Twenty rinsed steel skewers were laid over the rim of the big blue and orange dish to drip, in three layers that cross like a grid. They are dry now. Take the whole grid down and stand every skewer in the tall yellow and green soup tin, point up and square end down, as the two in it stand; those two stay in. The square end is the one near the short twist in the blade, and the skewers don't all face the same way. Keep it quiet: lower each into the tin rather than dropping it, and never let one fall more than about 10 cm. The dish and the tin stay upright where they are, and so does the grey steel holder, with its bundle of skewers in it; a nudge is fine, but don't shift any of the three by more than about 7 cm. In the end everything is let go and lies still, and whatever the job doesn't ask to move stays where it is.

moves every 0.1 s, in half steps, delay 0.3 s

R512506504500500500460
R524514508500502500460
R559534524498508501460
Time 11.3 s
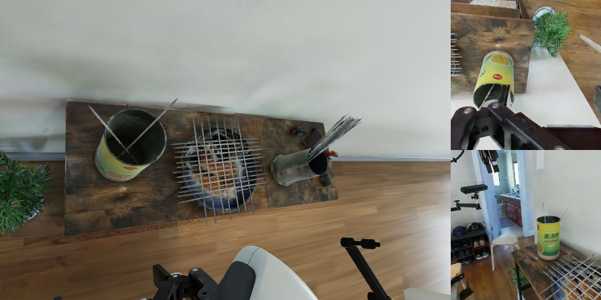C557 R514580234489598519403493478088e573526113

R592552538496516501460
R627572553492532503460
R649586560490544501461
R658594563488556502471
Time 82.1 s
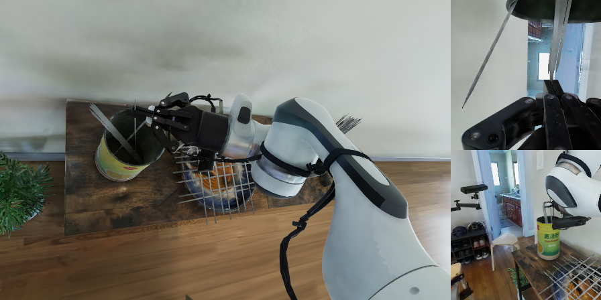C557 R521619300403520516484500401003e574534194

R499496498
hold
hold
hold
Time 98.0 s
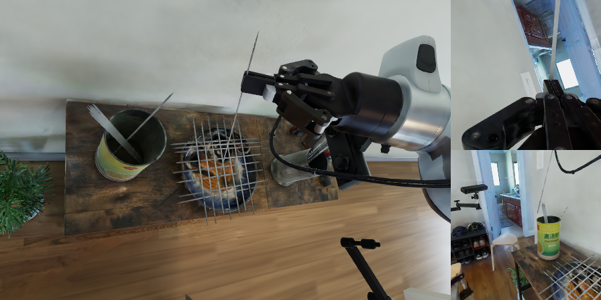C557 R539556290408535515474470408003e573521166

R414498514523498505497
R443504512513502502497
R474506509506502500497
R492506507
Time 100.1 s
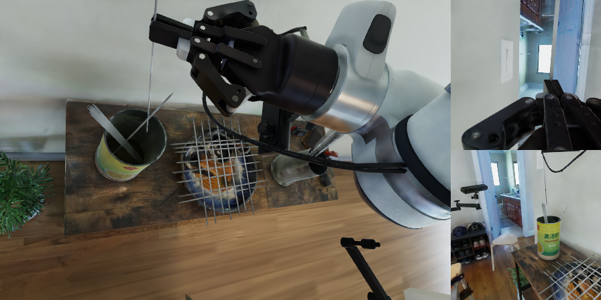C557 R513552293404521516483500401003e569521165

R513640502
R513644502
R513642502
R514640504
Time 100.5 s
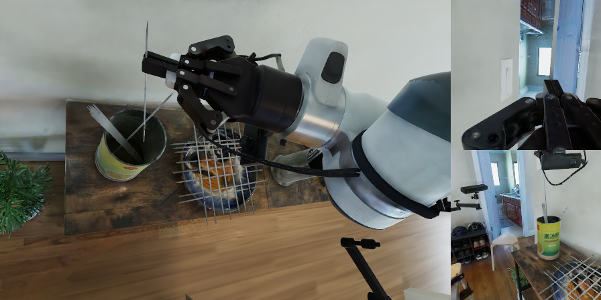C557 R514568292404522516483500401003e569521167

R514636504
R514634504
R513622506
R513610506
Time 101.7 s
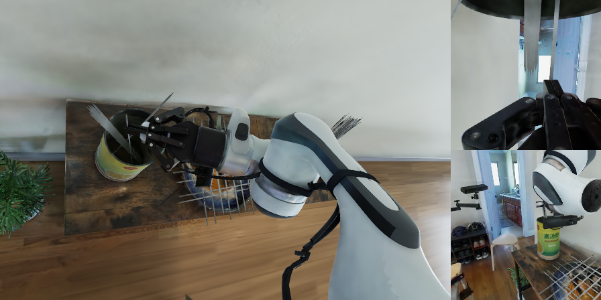C557 R519618291404522516483500401003e571530187

R503496509
R503496509
R503496509
R503496508
R499498504
R496500501
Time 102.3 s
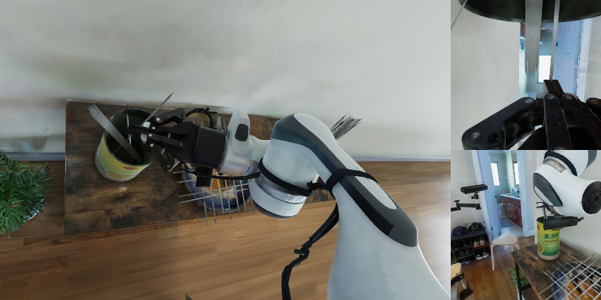C557 R519618291404522517483500401003e572530187

R496500499
hold
hold
R501498497
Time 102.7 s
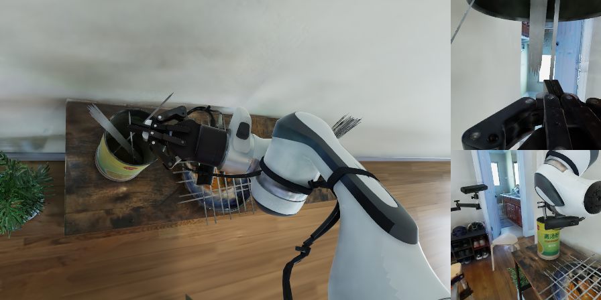C557 R519618292404521517483500401003e572530188

R501498497
hold
hold
hold
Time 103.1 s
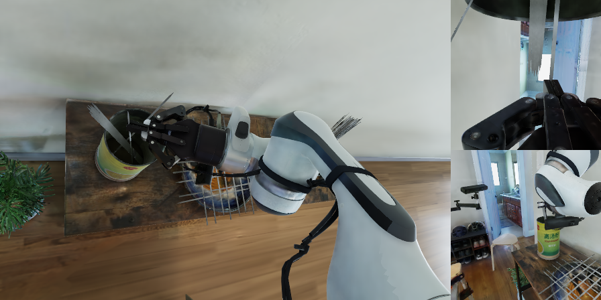C557 R519618292404521516483500401003e572531188

R501500497500500500516
R501500497500500500516
R501500497500500500515
R501500497500500500506
hold
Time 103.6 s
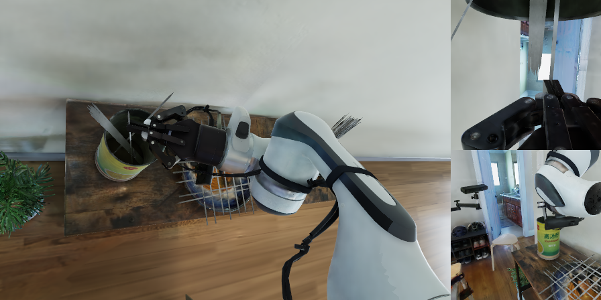C557 R519618292404521516483500401009e572531188

hold
hold
hold
hold
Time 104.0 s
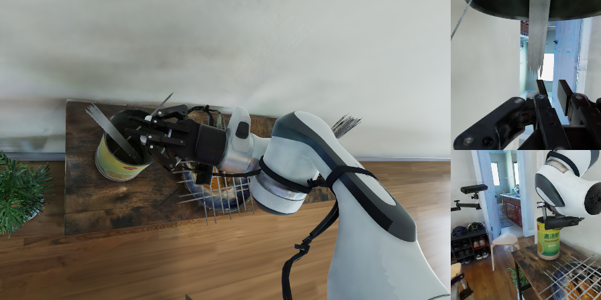C557 R519618292403521516483500401019e572531188

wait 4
R510498492
R522496484
R555496470501500491500
R586498457500500483500
R607506456504496463500
R616512461505494447500
R609526478507492436500
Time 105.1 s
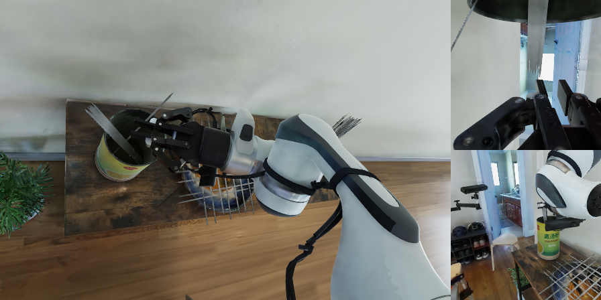C557 R523619291404522516483500401019e573530187

R601540496505494430500
R590554515504492427500
R587564529502492427500
R579572542501490425500
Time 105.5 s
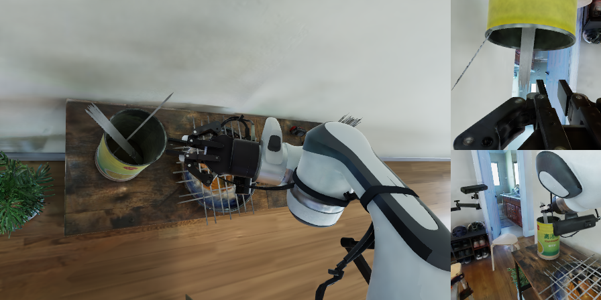C557 R539621286409539514488506401019e575527182

R574576552500490428500
R568584561500488428500
R565590568498488429500
R560598572498486429500
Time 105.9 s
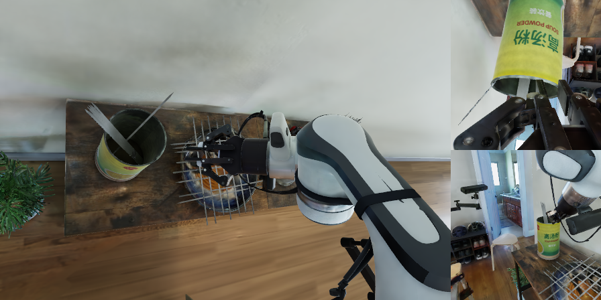C557 R554632287431572509499512401019e573526180

R553600577496486429500
R544602578497486431500
R536602578497486433500
R522600575499490449500
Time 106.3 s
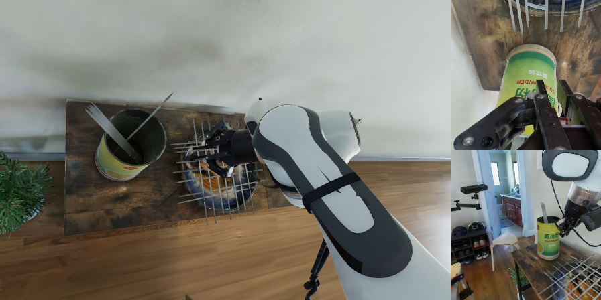C557 R564645292460592503512509401019e571530186

R512596570502496463500
R506574559503500478500
R505554551505502485500
R505530543506504492500
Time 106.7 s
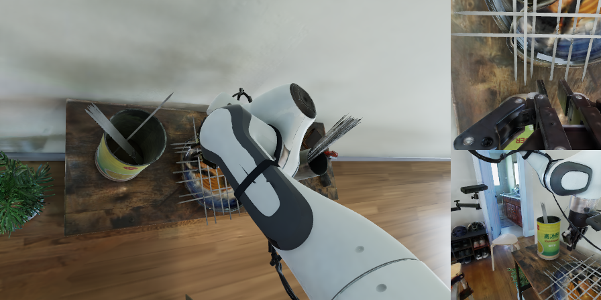C557 R569661297488599497523500403019e566536196

R500516536506504494500
R499506532506504494500
R496504531506504494500
R495500529506504494500
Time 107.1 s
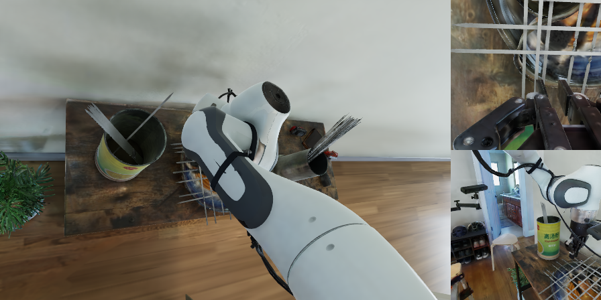C557 R570671300493600496524498403019e564542203

R497500529507504495500
R497500527507504495500
R497498527507504495500
R495500523504504494500
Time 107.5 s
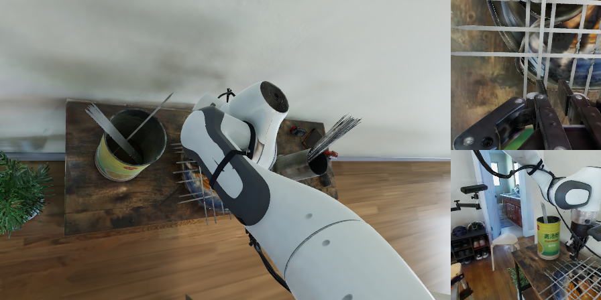C557 R570671301493600496524497403019e564543204

R495500515503502497500
R497500510
hold
R504500501
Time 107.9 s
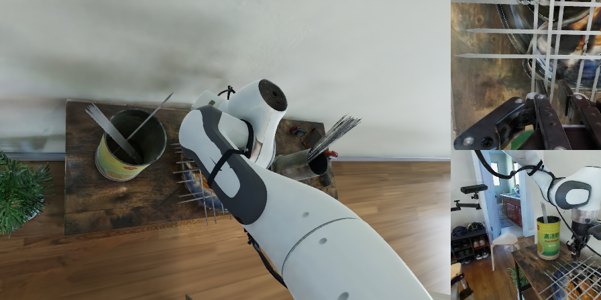C557 R570671304495600498523499403019e564543204

R504500499
hold
hold
hold
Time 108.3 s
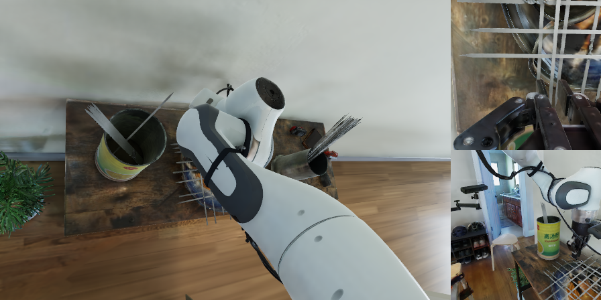C557 R569671305496600499522500402019e563544205

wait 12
R497506499
R497512499
R497516499
R499520498
R502516499
R503514501
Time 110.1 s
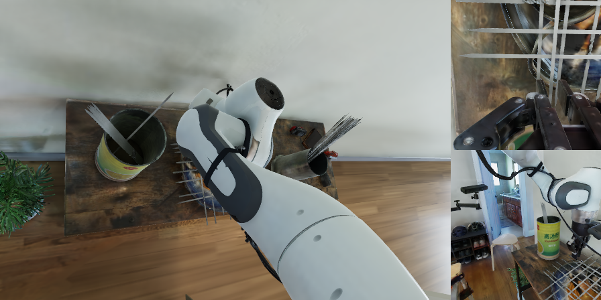C557 R569672304496600498522499403019e563544205

R501508502
R501504502
hold
hold
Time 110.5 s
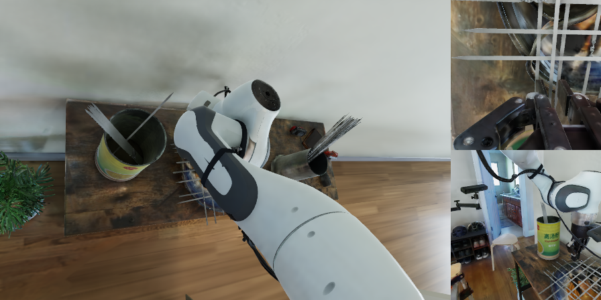C557 R569674304496600498522499403019e563545206

hold
hold
hold
hold
hold
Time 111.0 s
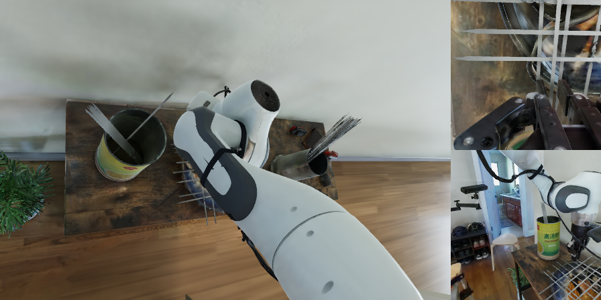C557 R569674304496600498522499403019e563545206

hold
hold
R500498500500500500481
R500498500500500500481
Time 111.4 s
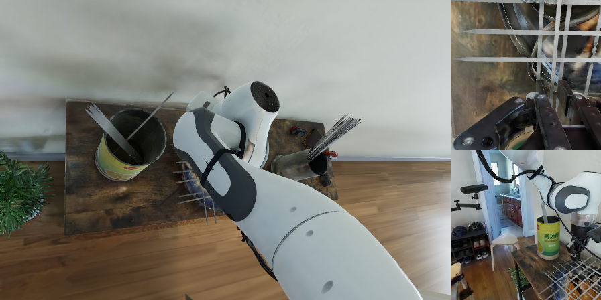C557 R569675304496600499522500402019e563545206

R498498501500500500483
R498498501500500500493
hold
hold
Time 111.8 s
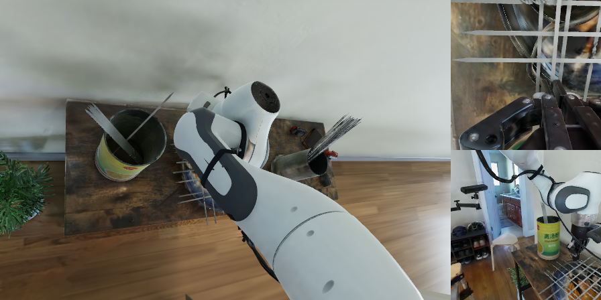C557 R570675304496600499522500402007e563545206

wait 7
R500486500
R500476500
R497442499
R497414497499500503498
R491372493501504515498
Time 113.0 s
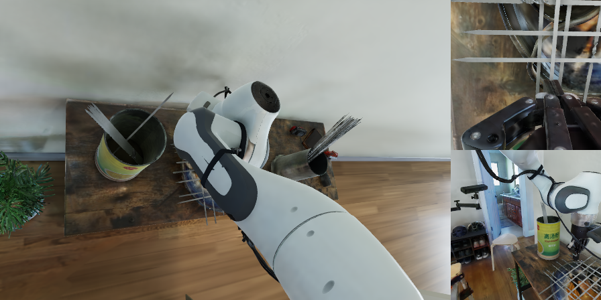C557 R569674304496600499522500402003e563545205

R490340489500508525498
R485318486501512540498
R479308484503514550498
R473306484502514554498
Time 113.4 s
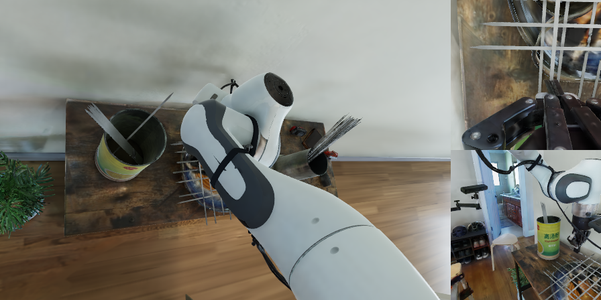C557 R568663306493600501521502402003e564541201

R467310484503514556498
R459316485501514557498
R453320487499514558498
R449324486499512558498
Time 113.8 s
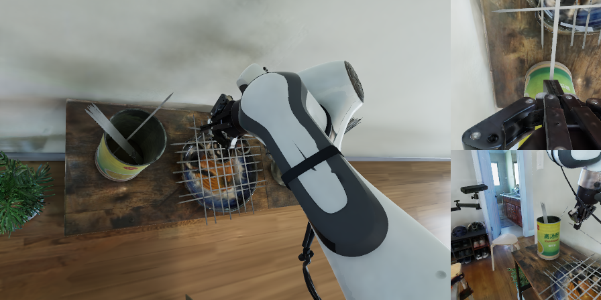C557 R565638305473596504513508401003e569533191

R445324490499512558498
R441326489497512558498
R437328489495512557498
R431330486491512558498
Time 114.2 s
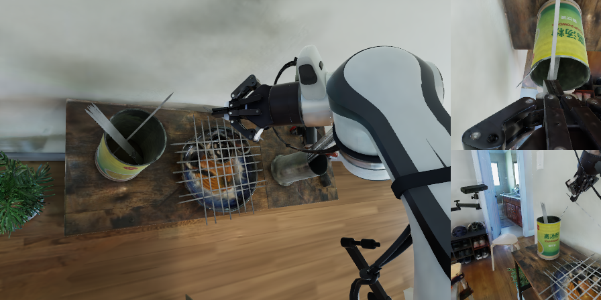C557 R558609303446584509502513401003e572527183

R425332486488510557498
R416338483488510557498
R409342483488508557498
R393360479488508555498
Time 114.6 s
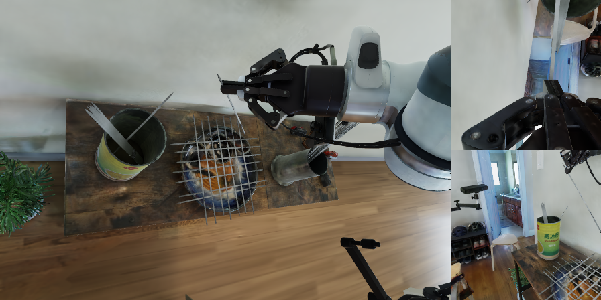C557 R548583302424563514493514401003e573525177

R382378474485506554498
R381432470487504541498
R387476470487502528498
R416512479489504517498
